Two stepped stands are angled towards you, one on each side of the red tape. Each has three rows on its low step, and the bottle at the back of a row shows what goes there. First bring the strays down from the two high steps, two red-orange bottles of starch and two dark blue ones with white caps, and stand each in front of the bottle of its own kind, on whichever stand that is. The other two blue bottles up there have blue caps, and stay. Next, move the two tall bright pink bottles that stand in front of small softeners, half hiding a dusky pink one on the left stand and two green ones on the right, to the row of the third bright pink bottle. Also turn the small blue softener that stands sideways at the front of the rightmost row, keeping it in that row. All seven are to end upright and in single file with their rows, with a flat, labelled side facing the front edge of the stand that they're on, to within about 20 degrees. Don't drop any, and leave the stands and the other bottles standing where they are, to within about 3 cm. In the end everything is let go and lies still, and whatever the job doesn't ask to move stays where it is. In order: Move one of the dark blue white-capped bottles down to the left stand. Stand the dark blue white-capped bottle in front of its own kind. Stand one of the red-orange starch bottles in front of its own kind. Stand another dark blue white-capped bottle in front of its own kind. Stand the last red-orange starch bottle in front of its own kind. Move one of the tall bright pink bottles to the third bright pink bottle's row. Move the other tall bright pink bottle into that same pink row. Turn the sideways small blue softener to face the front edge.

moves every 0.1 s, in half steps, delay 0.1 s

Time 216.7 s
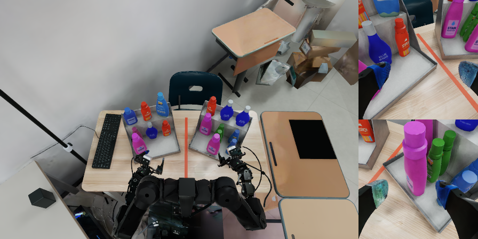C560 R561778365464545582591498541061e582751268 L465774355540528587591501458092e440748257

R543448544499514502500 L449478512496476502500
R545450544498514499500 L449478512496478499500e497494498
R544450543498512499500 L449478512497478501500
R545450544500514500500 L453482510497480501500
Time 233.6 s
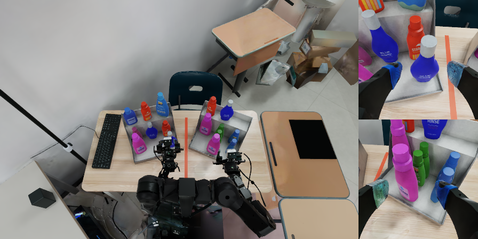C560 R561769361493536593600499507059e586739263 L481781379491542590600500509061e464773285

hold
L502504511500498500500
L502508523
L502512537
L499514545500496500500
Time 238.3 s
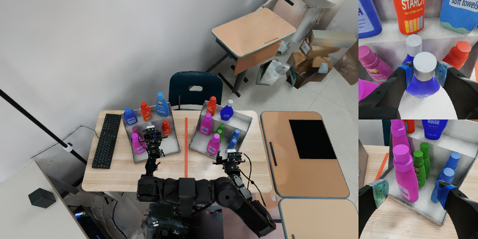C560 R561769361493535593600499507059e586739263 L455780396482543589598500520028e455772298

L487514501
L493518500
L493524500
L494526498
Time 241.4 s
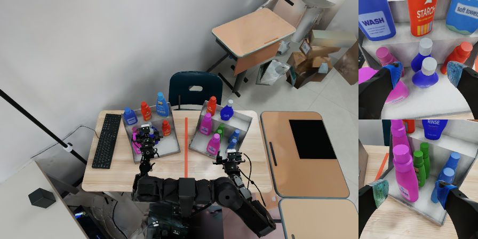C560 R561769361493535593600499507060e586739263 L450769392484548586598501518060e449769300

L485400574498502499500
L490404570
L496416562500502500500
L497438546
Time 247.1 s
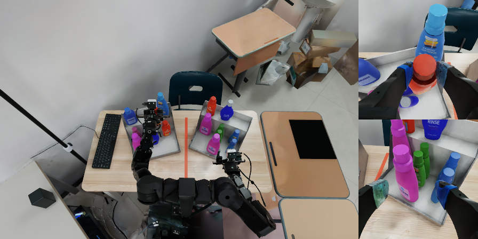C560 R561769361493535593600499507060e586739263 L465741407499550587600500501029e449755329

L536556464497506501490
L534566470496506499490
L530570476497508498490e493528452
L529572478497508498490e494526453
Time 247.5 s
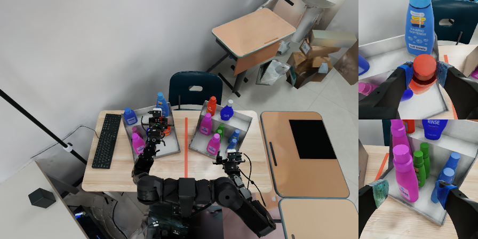C560 R561769361493535593600499507060e586739263 L472751401503549587600501497029e449762322

L520578487496506499490
L516582498
L513582502496504499490
L512584503493504500490
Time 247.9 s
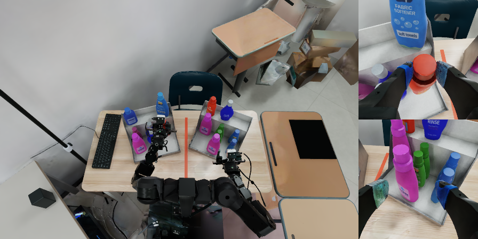C560 R561769361493535593600499507060e586739263 L475764400506548587600501493029e449766314

L510584507494504498490
L507576507
L502570504
L503560502
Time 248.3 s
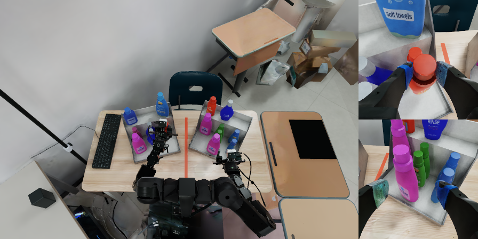C560 R561769361493535593600499507060e586739263 L477777402508549587600501490029e451768310

L503552499
L504540498
L502532497
L504528498
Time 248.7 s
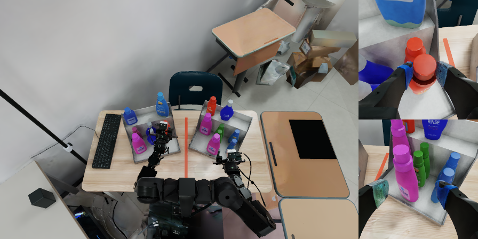C560 R561769361493535593600499507060e586739263 L477785402508550586600501490029e452769308

L502528497
L502526497
L502520497
L503520495
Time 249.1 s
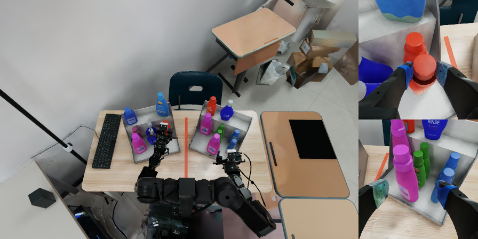C560 R561769361493535593600499507060e586739263 L477788403508550586600501490029e452769307

L503522495
L503524495
L502518497496500499532
L504510498497502501532
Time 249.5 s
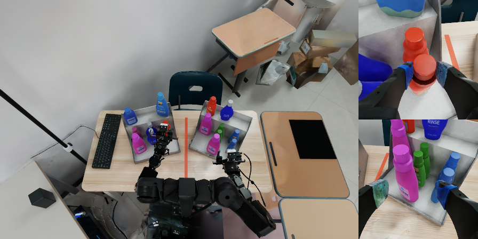C560 R561769361493535593600499507060e586739263 L477791402508550586600501490031e453770307

L502508497498500499526
L501510496496500499507
L502512494
L501512496
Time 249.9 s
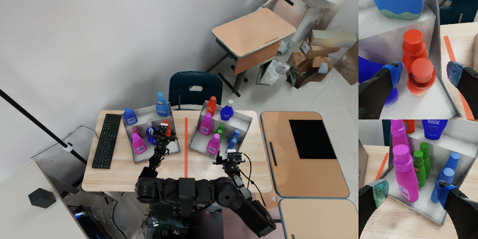C560 R561769361493535593600499507060e586739263 L477790403509549587599501489060e453770307

L501510496
L502506497
L501504498
hold
hold
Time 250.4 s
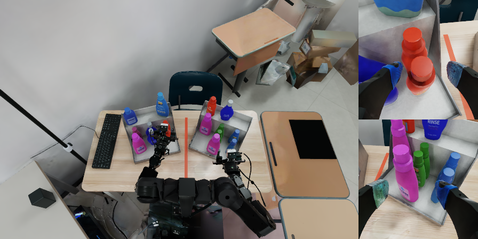C560 R561769361493535593600499507060e586740264 L477791402509550586599501489060e453770307

hold
R505492515 L498490489
R509486530500496500500 L497478479
R516474549501490498500 L490460467
R521470559501488498500 L484452459503498499500
R519474548502492497500 L484460466
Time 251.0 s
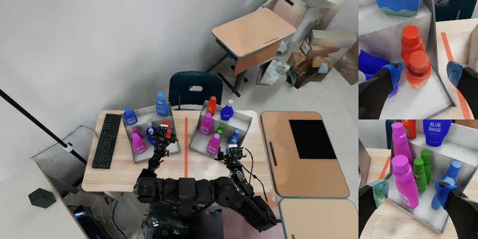C560 R562765368488535593599501512060e589741269 L477786397509551585599501489060e451770304

R520476546501492498500 L477466466504496501500
R519472555498488499500 L464468460504494501500
R525464564501490496500 L457464456506494499500
R516482537499494497500 L472478470
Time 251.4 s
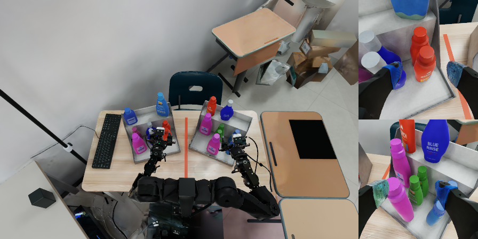C560 R566758379482534592598500520060e594739279 L472779390507548587600501491060e446769298

R515486536498494499500 L465482473504494501500
R515480550497490501500 L452478467504492501500
R525464564501490498500 L441474462504492501500
R519484536499494497500 L463482476504496501500
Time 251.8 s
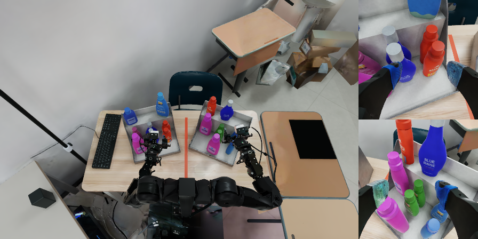C560 R568753388475533591596500526060e597737288 L465775384504547588600500495060e442766290

R518484535498494499500 L460484477505496503500
R515480550496490499500e489524553 L449480469504494501500
R523466563500492500500e481530566 L436476463506490502500
R521474556500492500500 L436478463506492502500
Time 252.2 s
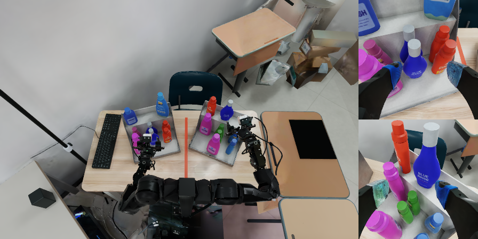C560 R571747398470534589594499533060e596738298 L456771378501544590600500499060e438763282

R521478549500492500500 L436480463505492503500
R519480544499494502500 L435478465505492503500
R515486536497496501500 L437478464505492503500
R510490528498496499500 L436478463505490503500
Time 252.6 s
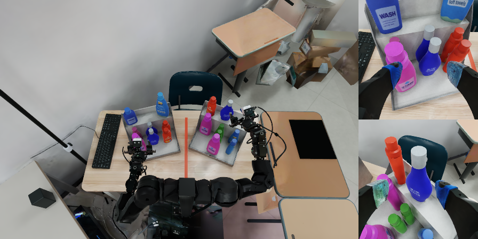C560 R574742407464534587592500538060e593740309 L444767371496540591600500504060e437758271

R509494523 L441480466506492502500
R506500513 L464488479503496502500
R502504504 L470490483502494501500
R500506500 L470488483504496501500
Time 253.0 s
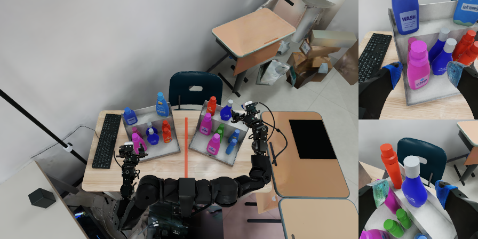C560 R576740411463533587592499539060e591740314 L435764366492537592600501508060e439754264

R500506500 L468488484503496502500
R500504500 L471492486
R500504500 L479494489502496501500
L482496491
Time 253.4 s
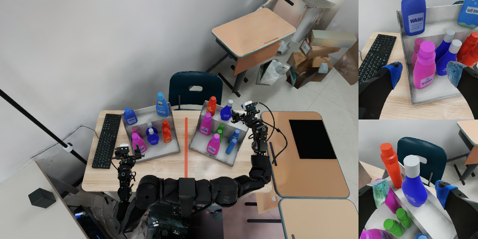C560 R576740411463534587592499539060e591740314 L430762364491536593600501510060e440753262

L485496490
L484494492
L484494492502496501500
L484494492
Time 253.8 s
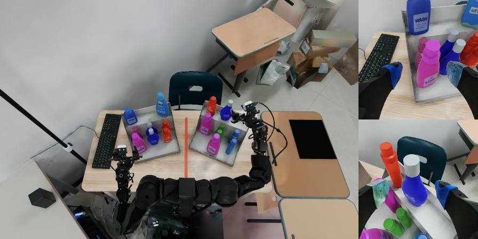C560 R576741411463534586592499539060e591740314 L428761362490535593599501511060e441752260

L487496494
Re506490499 L492498497
Re507490497
R506498499
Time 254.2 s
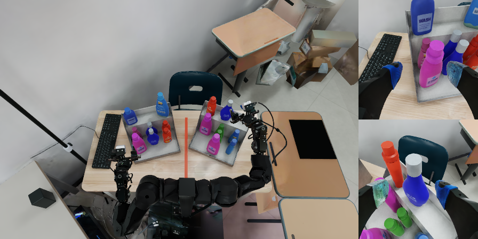C560 R575741411462535586591499541060e591739314 L426761361489535593599501512060e441752260

R503496499
hold
hold
hold
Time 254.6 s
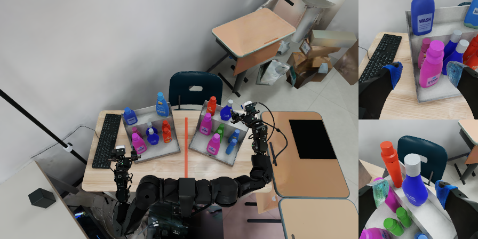C560 R575741411463534586592499540060e591739314 L426761361488535593599501512060e441752260

hold
hold
hold
hold
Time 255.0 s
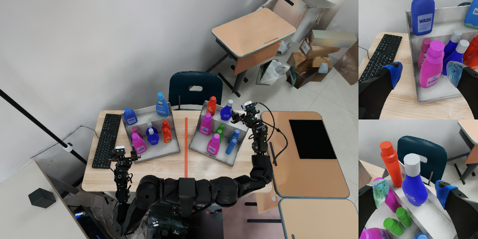C560 R575741411463535586592499540060e591739314 L426761361488535593599501512060e441752260

R495504511
R491508521
R485514531
R483518537
R480516537
